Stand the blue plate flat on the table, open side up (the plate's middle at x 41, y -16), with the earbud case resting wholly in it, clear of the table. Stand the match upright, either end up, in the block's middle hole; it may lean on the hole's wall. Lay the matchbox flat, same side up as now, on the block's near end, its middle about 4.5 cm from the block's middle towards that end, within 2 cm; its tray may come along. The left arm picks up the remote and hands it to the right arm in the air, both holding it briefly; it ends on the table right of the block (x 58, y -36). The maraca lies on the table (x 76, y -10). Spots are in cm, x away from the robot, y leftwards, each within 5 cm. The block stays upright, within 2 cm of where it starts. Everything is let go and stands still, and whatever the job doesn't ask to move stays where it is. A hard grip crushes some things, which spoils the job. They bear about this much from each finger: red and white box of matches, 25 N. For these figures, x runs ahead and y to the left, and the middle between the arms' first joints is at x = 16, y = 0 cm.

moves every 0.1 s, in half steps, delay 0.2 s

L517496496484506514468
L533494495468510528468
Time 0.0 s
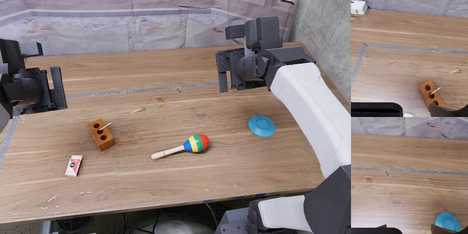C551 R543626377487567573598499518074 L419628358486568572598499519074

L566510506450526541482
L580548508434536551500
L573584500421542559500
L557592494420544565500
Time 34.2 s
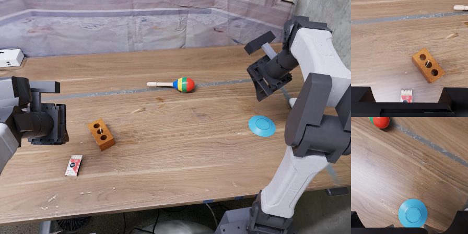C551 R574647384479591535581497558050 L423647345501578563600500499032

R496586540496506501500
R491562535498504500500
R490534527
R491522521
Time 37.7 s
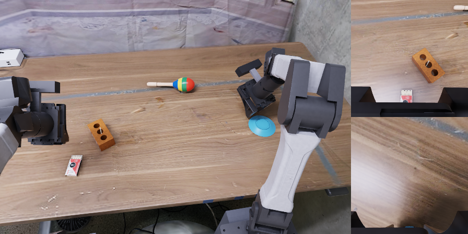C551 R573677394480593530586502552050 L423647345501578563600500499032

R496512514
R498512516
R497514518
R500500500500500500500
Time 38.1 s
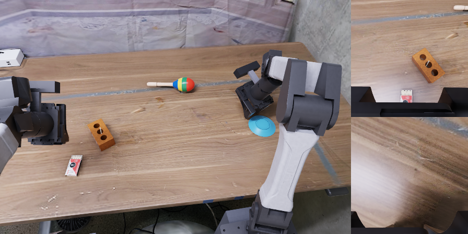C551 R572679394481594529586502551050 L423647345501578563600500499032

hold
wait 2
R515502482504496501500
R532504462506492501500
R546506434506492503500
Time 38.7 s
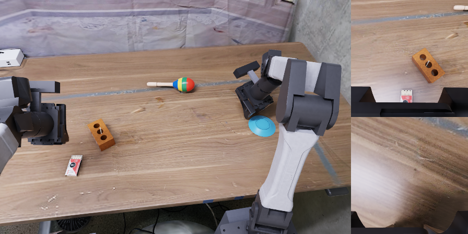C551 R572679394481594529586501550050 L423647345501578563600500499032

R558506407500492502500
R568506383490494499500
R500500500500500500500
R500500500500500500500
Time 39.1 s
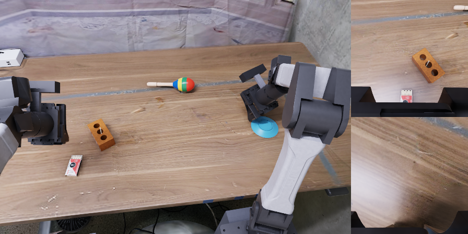C551 R576679391478591536586500552050 L423647345501578563600500499032

R498498500
hold
R510500487498504502500
R520500475495508503500
R534502459492512503500
R545502442490516503500
R552502423488514500500
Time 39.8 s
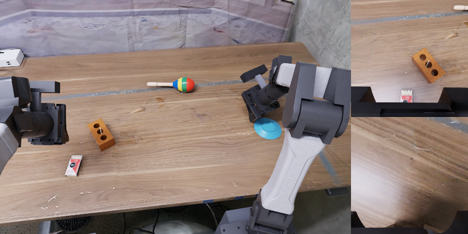C551 R576679391479591536586500550050 L423647345501578563600500499032

R556502405486512498500
R556504395486510496500
R550502394486504496500
R546502393484502496500
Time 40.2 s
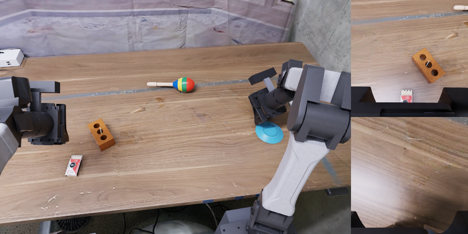C551 R581679386479590538589502546050 L423647345501578563600500499032

R544502393484500498500
R540502391484500498500
R537502388484500498500
R533502388484500500500
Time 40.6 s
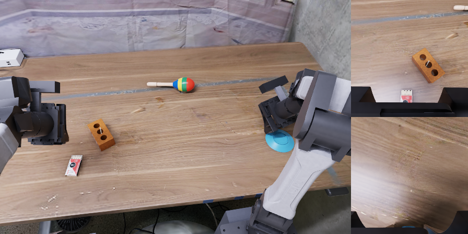C551 R588679376480590539590500544050 L423647345501578563600500499032

R528502389484496500500
R526502391486496502500
R522502390484494502500
R520502390484494502500
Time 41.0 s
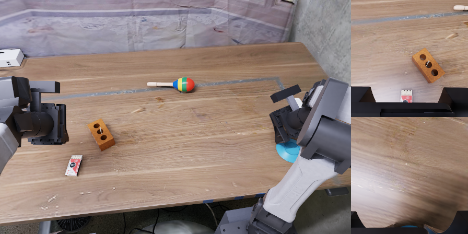C551 R595679366482590540591499542049 L423647345501578563600500499032

R516502393484494502500
R507502408484494502500
R502502415483494504500
R500502419483494504500
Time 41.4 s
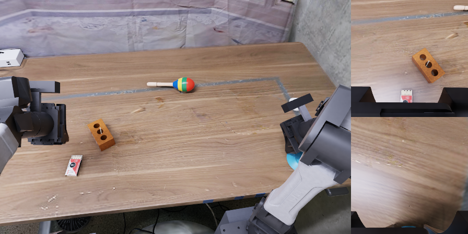C551 R600679357483590540591498542049 L423647345501578563600500499032

R500502419485496504500
R499500421485498504500
R492502432483498504500
R487502439485498506500
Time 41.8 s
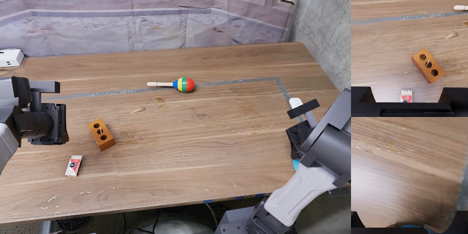C551 R603679351483590540590498543049 L423647345501578563600500499032

R486502443485498506500
R489502440485500506500
R489502438487500508500
R489502438487500508500
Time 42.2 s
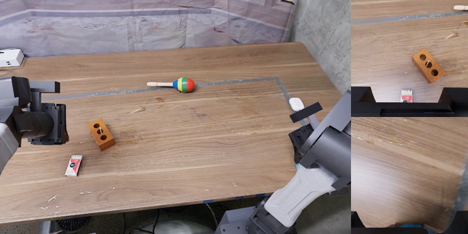C551 R604679349483591539589497545049 L423647345501578563600500499032

R486504445487502508500
R481504451487500508500
R478504456487500508500
R478504456487502508500
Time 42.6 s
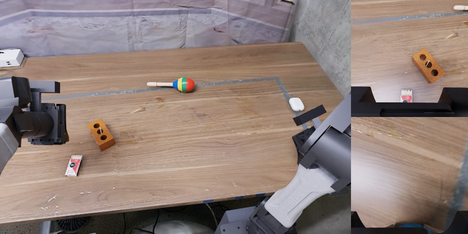C551 R606679346483591538589497545049 L423647345501578563600500499032

R478504456487502508500
R478504456487502508500
R481502463489502506500
R480504469489502506500
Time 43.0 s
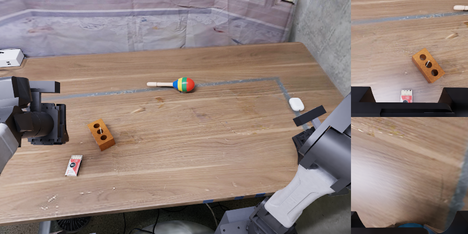C551 R606679345484591538589497545049 L423647345501578563600500499032

R483504477491500507500
R484504482491500507500
R486504484493502507500
R486504486493502507500
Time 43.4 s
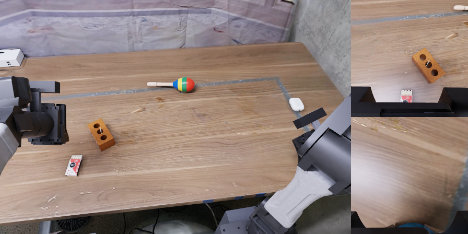C551 R606679343484592537589498545049 L423647345501578563600500499032

R486502486493502507500
R487504480493502507500
R488504474493502507500
R488504472493502507500
R488504470495502505500
R488504470495500505500
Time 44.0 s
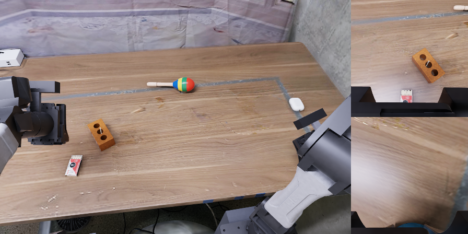C551 R606679342483592536589499545049 L423647345501578563600500499032

R490504474495500505500
R488504482495500505500
R490504488497500506500
R489504490497500506500
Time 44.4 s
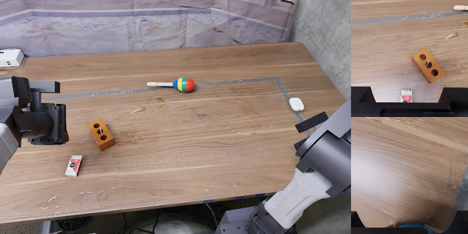C551 R606679338483592535590499545049 L423647345501578563600500499032

R489504490497502506500
R489504492497502506500
R489504492497502506500
R489504492497502506500
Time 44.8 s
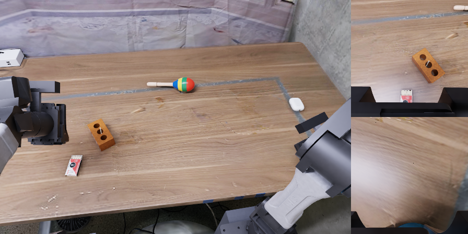C551 R606679338483592535589499545049 L423647345501578563600500499032

R489504492
R490460501502504502524
R489418506504504501524
R486400514507512507513
R493390531515516510500
R500412530516534527500
